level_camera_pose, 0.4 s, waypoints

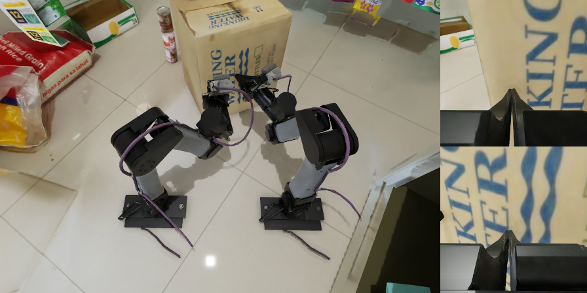R 75 632 587, -64 -30 71, 74 1 67, 0. L -22 623 549, -23 -20 95, 97 4 24, 0. Camera 856, 2 89 45, 100 -2 0
R519658397436470571574501567000 L495656387477480595597504524000

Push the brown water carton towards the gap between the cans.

R517651399439464571576499565000 L492651393477475594597499523000
